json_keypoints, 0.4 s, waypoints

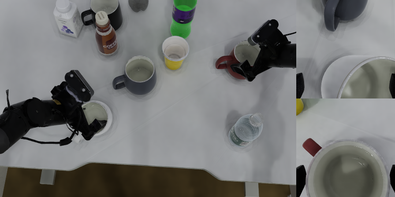R 474 -263 72, 39 49 -78, 76 -64 -3, 99. L 295 142 76, 38 -42 -83, -73 -68 1, 100. Camera 20 -22 891, 36 2 -93, 6 -100 0
{"right": {"points": [427.5, -322.6, 165.9, 428.4, -225.1, 74.1, 519.2, -301.8, 70.6]}, "left": {"points": [249.3, 192.3, 175.0, 250.6, 101.7, 76.2, 338.6, 182.9, 75.4]}}

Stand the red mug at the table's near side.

{"right": {"points": [427.3, -322.0, 165.4, 443.2, -237.5, 72.9, 503.6, -288.4, 70.5]}}
